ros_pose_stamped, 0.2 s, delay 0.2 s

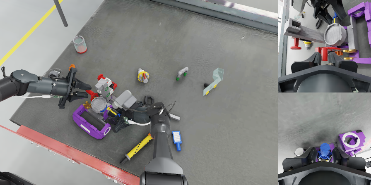R 386 -7 35, 1 74 -68, -93 26 27, 32. L 415 127 105, 46 -65 -60, -67 20 -72, 14. Camera 131 -195 760, 46 17 -87, 35 -94 0
right_pose: {position: {x: 0.3864, y: -0.0074, z: 0.0353}, orientation: {x: -0.511, y: 0.759, z: 0.331, w: 0.229}}
right_gripper: {position: 0.0317}
left_pose: {position: {x: 0.4154, y: 0.1266, z: 0.1048}, orientation: {x: -0.452, y: 0.773, z: -0.444, w: 0.038}}
left_gripper: {position: 0.0140}

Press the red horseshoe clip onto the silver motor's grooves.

right_pose: {position: {x: 0.3899, y: 0.0041, z: 0.0390}, orientation: {x: -0.511, y: 0.756, z: 0.334, w: 0.236}}
right_gripper: {position: 0.0000}
left_pose: {position: {x: 0.4155, y: 0.1269, z: 0.1048}, orientation: {x: -0.453, y: 0.773, z: -0.444, w: 0.039}}
left_gripper: {position: 0.0000}
